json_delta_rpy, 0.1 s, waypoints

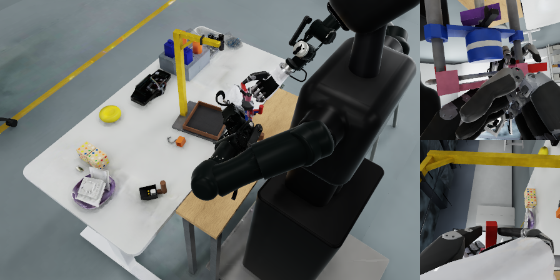R 385 -58 243, 70 71 6, 7 2 -100, 19, tips -15 124 191, -16 171 200, -26 128 150, -48 134 143, -69 139 137. L 315 2 263, -25 -90 -36, 94 -31 13, 25, tips 58 132 192, 60 180 201, 60 135 146, 80 139 136, 101 145 128. Camera -145 775 1143, 40 -48 -78, -77 -64 0

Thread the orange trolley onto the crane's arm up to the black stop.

{"right": {"position": {"x": -0.3, "y": 0.1, "z": -0.2}, "rotation": {"roll": 0.4, "pitch": 0.2, "yaw": 0.4}, "grip": 0.25, "thumb": {"thumb_x": 0.0, "thumb_y": 0.8, "thumb_z": -0.2}, "index": {"index_x": 0.0, "index_y": -0.5, "index_z": -0.1}}, "left": {"position": {"x": 3.4, "y": 11.9, "z": 18.2}, "rotation": {"roll": 0.0, "pitch": 0.0, "yaw": -0.4}, "grip": 0.32, "thumb": {"thumb_x": 0.0, "thumb_y": 0.6, "thumb_z": -0.1}, "index": {"index_x": 0.0, "index_y": -0.4, "index_z": -0.1}}}
